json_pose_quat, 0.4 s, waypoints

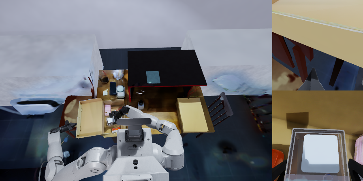R 433 208 62, -18 69 -70, 96 27 2, 89. L 408 558 63, 49 -81 -31, -86 -52 -1, 0. Camera -112 10 1491, 53 -3 -85, -5 -100 1
{"right": {"position": [0.433, 0.208, 0.062], "rotation": [0.302, -0.554, -0.739, -0.239], "gripper": 0.089}, "left": {"position": [0.408, 0.558, 0.063], "rotation": [0.287, 0.704, -0.400, 0.512], "gripper": 0.000}}

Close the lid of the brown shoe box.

{"right": {"position": [0.433, 0.204, 0.114], "rotation": [0.317, -0.547, -0.733, -0.251], "gripper": 0.090}, "left": {"position": [0.409, 0.558, 0.063]}}
